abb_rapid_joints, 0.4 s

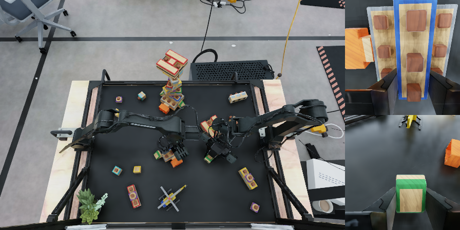R joints -4 83 26 6 -39 -40, -84 -153 49, -58 54 -61, 66 75 3, 31. L joints -2 131 111 -70 -1 148, -15 12 50, 1 0 -100, 87 49 0, 31. Camera -295 17 1010, 41 0 -91, 0 -100 0
T_ROB_R: MoveAbsJ [-3.6,83.1,26.2,5.8,-38.6,-39.7], vmax, fine, tool0;
T_ROB_R: g_MoveTo 31.1;
T_ROB_L: MoveAbsJ [-1.6,131.3,111.2,-69.7,-0.7,148.3], vmax, fine, tool0;
T_ROB_L: g_MoveTo 31.3;

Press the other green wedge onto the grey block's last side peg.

T_ROB_R: MoveAbsJ [-9.0,92.6,31.9,13.1,-39.1,-36.1], vmax, fine, tool0;
T_ROB_R: g_MoveTo 0.6;
T_ROB_L: g_MoveTo 0.0;
